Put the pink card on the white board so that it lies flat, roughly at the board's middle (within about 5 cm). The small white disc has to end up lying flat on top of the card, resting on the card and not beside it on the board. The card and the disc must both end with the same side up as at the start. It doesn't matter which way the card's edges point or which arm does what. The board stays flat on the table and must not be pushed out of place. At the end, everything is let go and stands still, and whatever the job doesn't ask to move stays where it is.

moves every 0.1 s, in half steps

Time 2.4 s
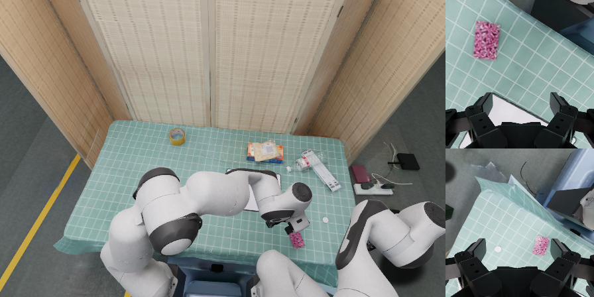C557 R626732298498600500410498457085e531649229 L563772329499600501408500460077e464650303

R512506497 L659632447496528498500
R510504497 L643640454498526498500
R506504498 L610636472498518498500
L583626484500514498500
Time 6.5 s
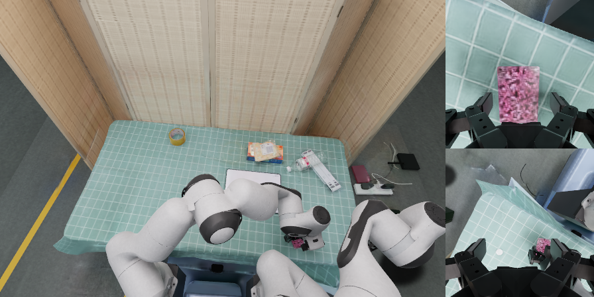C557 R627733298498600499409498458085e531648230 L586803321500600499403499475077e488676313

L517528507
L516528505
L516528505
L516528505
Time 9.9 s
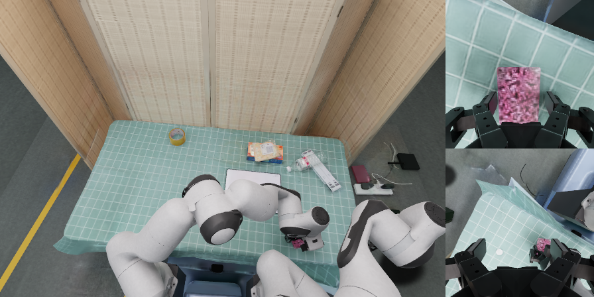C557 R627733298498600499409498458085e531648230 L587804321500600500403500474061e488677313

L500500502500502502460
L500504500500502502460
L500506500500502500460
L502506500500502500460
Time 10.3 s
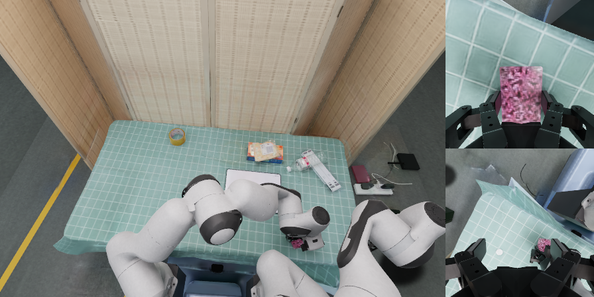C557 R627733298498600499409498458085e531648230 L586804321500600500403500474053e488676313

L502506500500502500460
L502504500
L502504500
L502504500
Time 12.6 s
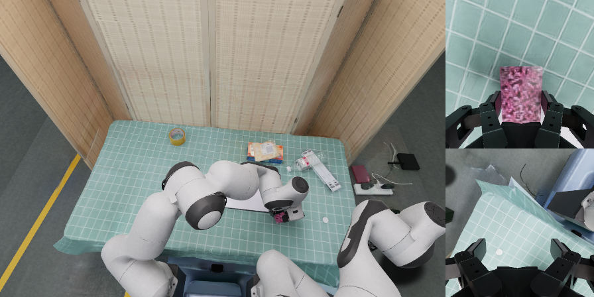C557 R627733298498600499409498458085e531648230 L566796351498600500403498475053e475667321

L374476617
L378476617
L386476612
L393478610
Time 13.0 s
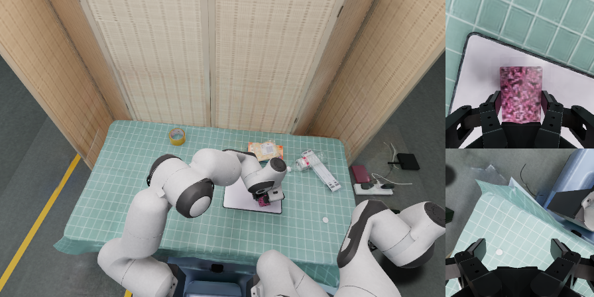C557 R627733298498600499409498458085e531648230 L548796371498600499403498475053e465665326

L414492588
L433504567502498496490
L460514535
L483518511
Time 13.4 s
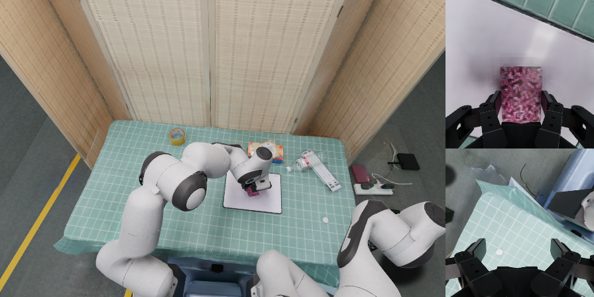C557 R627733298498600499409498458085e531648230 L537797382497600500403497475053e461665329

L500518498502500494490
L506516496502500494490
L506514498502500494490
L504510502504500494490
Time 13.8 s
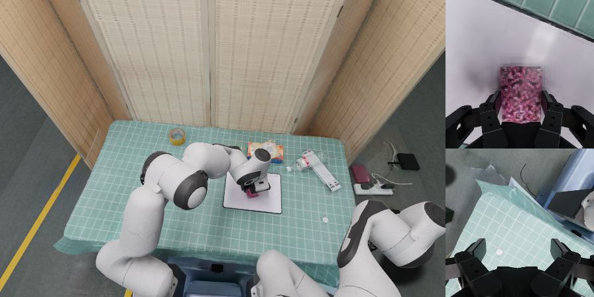C557 R627733298498600499409498458085e531648230 L537801381498600498403497475053e461666331

L504508504504500496490
L502506504
L504504504
L504502506504500496490
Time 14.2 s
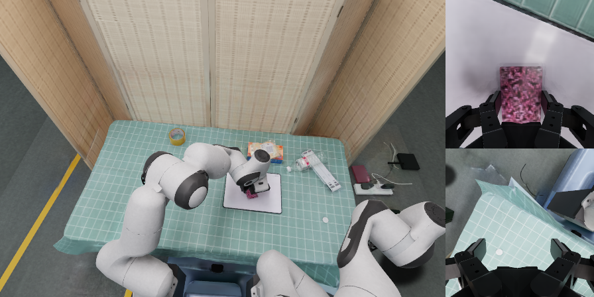C557 R627733298498600499409498458085e531648230 L536802381498600498403497475053e462667331

L504500506504500496490
L505498508506500496490
L505498508506500496490
L505498508504500496490
L502498504
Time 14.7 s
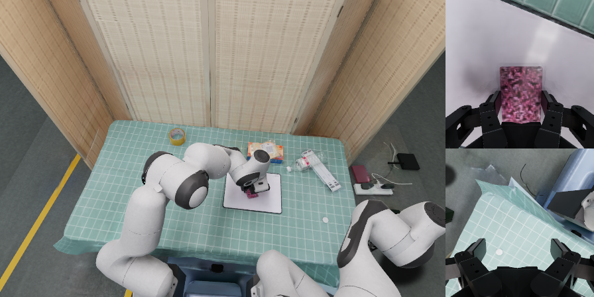C557 R627733298498600499409498458085e531648230 L537802382499600499403499475053e462667331

hold
hold
hold
hold
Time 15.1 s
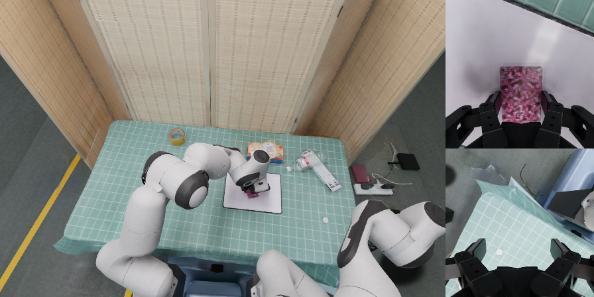C557 R627733298498600499409498458085e531648230 L537803382500600500403499475053e462667331

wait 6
L500496498
L502496498
L502496498
L502496496
L502498496
L500498496
hold
hold
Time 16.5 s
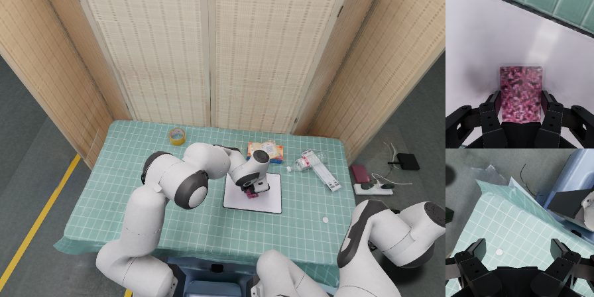C557 R627733298498600499409498458085e531648230 L537802382500600500403499475053e461667331

hold
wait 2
R501506510500500500471 L500500502500500500520
R501514520500500500471 L500500502500500500520
R503536546500500500475 L500498502500500500520
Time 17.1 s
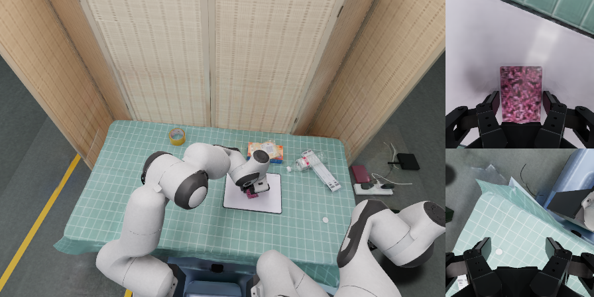C557 R627733298498600499410497458067e532648231 L537802382499600500403499475063e461667331

R507558570500500498484 L500498502500500500514
R507590602502502498493 L500484500500498500506
R505616624 L500472500500494500500
R501634634502508502500 L488440497500484500500
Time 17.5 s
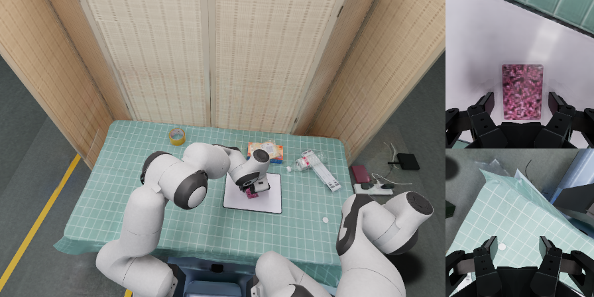C557 R627743311500600499411499455056e540643237 L537800383500600501404500473073e460665330

R499644634500508502500 L473410492498476502500
R499650628500508502500 L438378480496466502512
R499654622500510500500 L408356470496460504512
R498662610500510500500 L375352459496454504509
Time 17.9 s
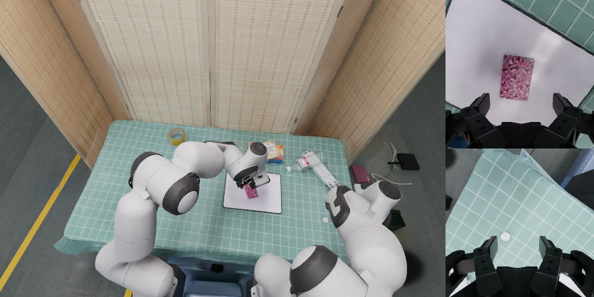C557 R624762328499600499411499454056e555638256 L532785383501600501409501458085e455656322

R499666602502510500500 L352358450496452506500
R504664586502510500500 L337372441494448506500
R509660574500510498500 L331382438494446506500
R516642553500506498500 L329392436496444504500
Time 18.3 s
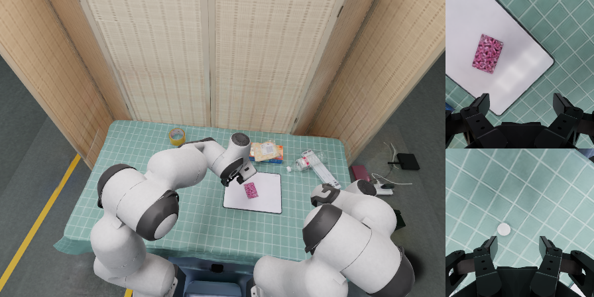C557 R621784339498600500410498457056e566640278 L510767378499600499423499436085e444643303

R521626539 L329398436496442502500
R524594526 L329404434498442502500
R525568518502504496500 L329408436498442500500
R523540514504504496500 L333412434498444500500
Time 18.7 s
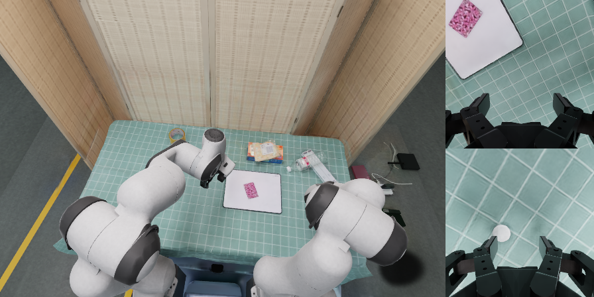C557 R621797342498600498410497456056e572645293 L484754372497600498445497417085e436638279

R523522512504506496500 L335414433498444498500
R521510511506506496500 L339418433498446496500
R519506509506506496500 L343420435498450494500
R519506507506506496500 L353426438498454494500
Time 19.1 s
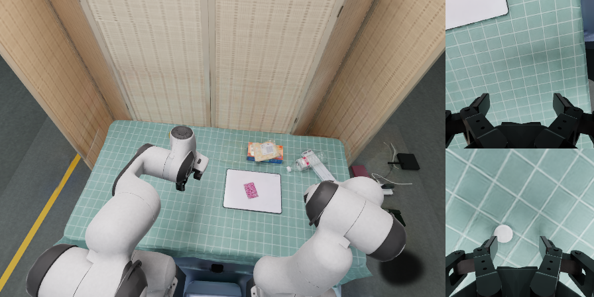C557 R622799343499600498410498457056e573646295 L457743365495600497470496405085e432640258

R516508505504506498500 L363432439498458494500
R514508503 L388444448498466494500
R510508501 L407454454500472496500
R506506502 L439466466498484496500
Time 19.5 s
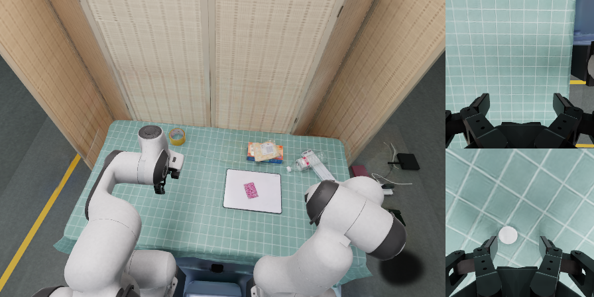C557 R624799343499600500409499459056e574646296 L438736359497600497489496401085e432644245

R502504502 L462474475498494496500
L485484483
L499488490
L505492492496504496500
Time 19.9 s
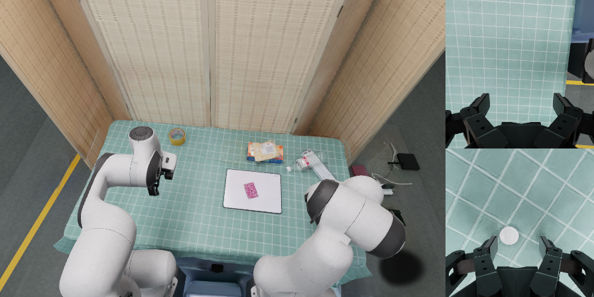C557 R624800343500600500409500459056e574647297 L434734357497600497492497400085e432646241

L508492493496504496500
L508492493496504496500
L508492493496504496500
L508492495498504496500
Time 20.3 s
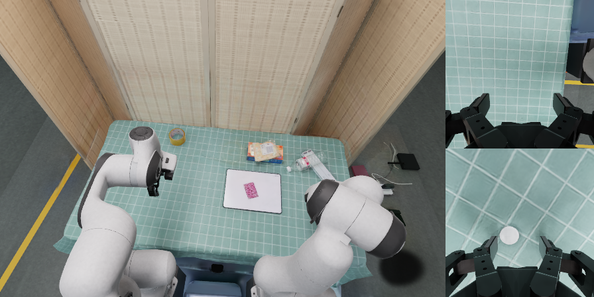C557 R624800344500600500409500459056e574647297 L434734356497600496492496400085e432646241

L508490499498504496500
L508490501500504496500
L508492503
L506496504
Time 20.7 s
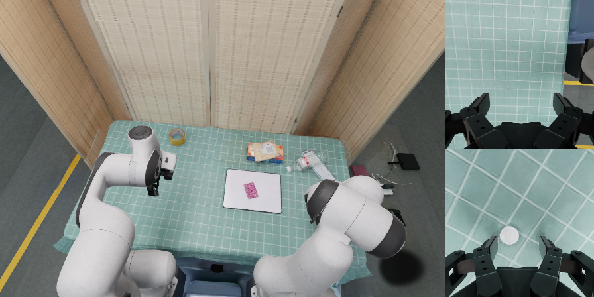C557 R624800344500600500409500459056e574647297 L434733356498600496491496401085e432646241

L504498502
hold
hold
hold
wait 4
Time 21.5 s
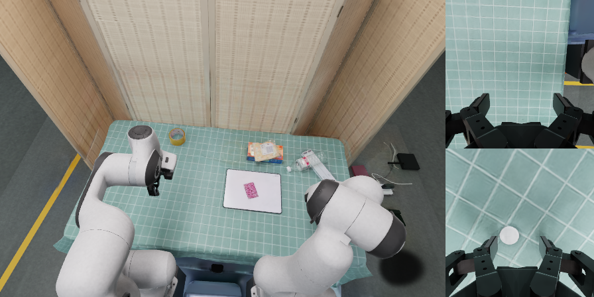C557 R624800344500600500409500459056e574647297 L435733356499600496490496401085e431646241

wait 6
R504502500
R508506501
R510508501
R514510503
R517514507500500500500
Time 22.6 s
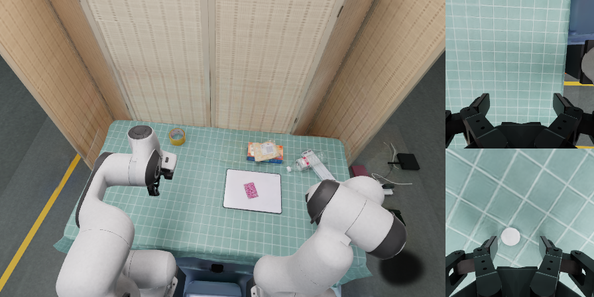C557 R625800343500600500409500458056e574647296 L435733356499600496490496401085e431646241

R517516509
R519520511
R519524513
R519526513
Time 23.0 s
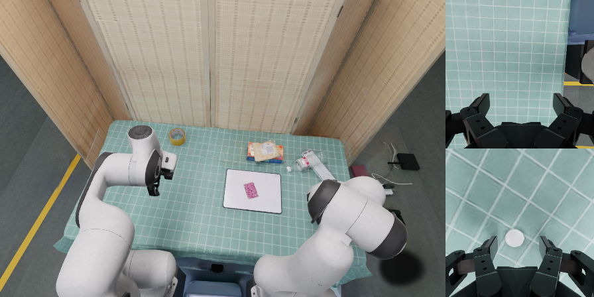C557 R626800343500600501409500458056e575647297 L435733356499600496490495401085e431646241

R515530513
R513532511
R509534511
R509534511
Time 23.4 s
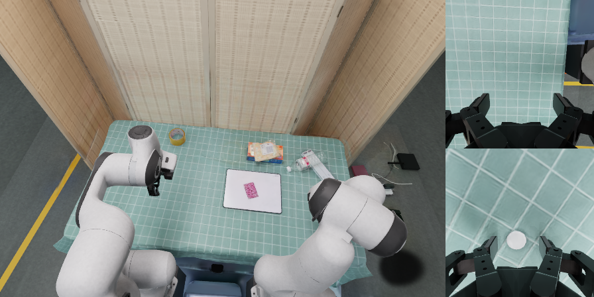C557 R627801343499600500409499458056e576648298 L435733356499600496490495401085e431646241

R509534511
R511534511
R511534511
R513534511
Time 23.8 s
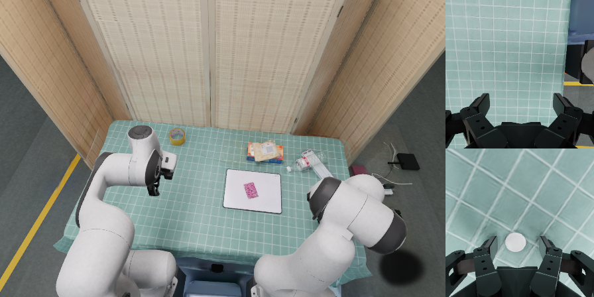C557 R627803343498600500409499458056e577649300 L435733356499600496490495401085e431646241

R511534511
R500500500500500500500
R500500500
hold
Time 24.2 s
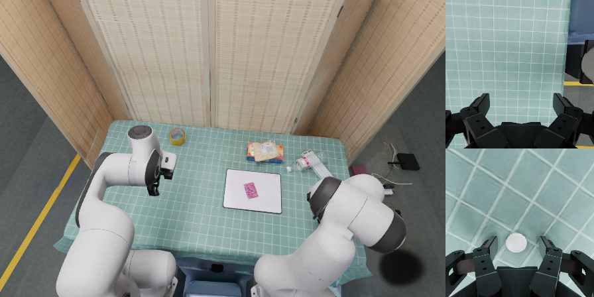C557 R627804343499600500409499458056e578649300 L434733356499600496490496401085e431646241

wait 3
R500498498
R500492498
R500492498500500500460
R500492498500500500460
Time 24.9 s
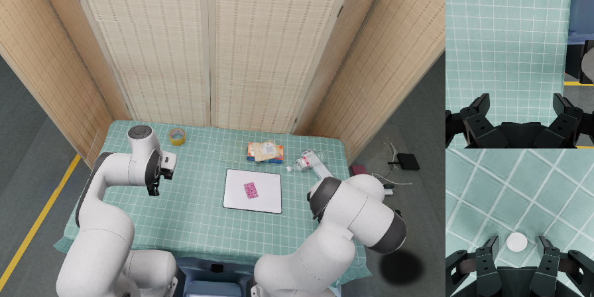C557 R627803344499600501409499459047e577649300 L434733356499600496490496401085e431646241

R498494498500500500460
R498496496498500500460
R496498494498500500467
R496500494498500500474
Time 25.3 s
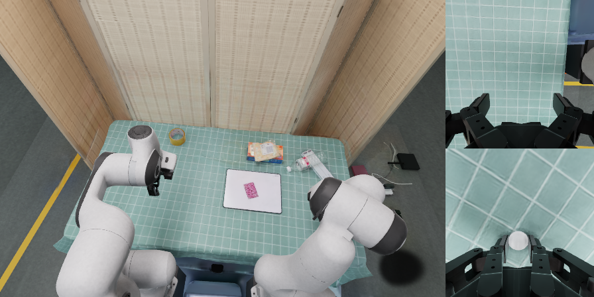C557 R627803344499600501409499459026e577649299 L434733356499600496490496401085e431646241

R496500496498500500474
R498500498498500500474
hold
hold
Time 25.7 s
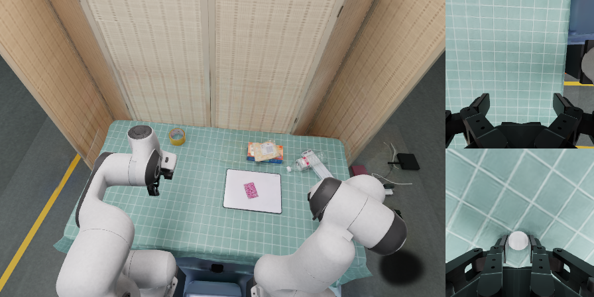C557 R627803343498600500409499458026e577649299 L434733356499600496490496401085e431646241

hold
hold
hold
hold
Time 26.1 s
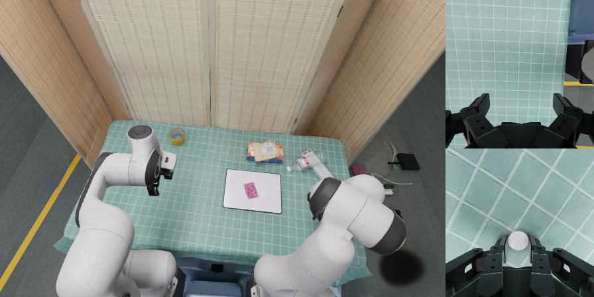C557 R627803343499600500409499459026e577649299 L434733356499600496490496401085e431646241

R500498502
hold
R498486502
R496474502
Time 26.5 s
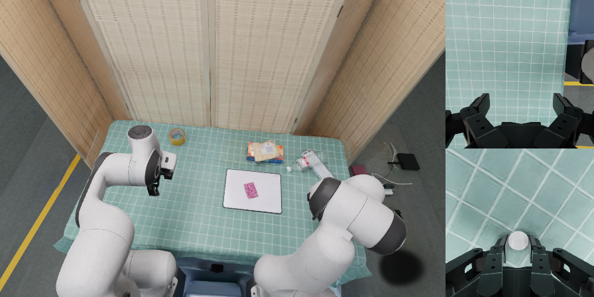C557 R627802343499600499409498459026e576648298 L434733356499600496490496401085e431646241

R471450514
R446432524
R397438543
R358450558
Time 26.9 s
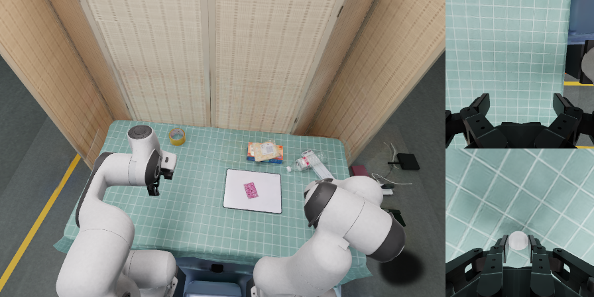C557 R619795348499600499409498459026e571645294 L434733356499600496490496401085e431646241

R332470566
R320486569
R320496569
R327500570
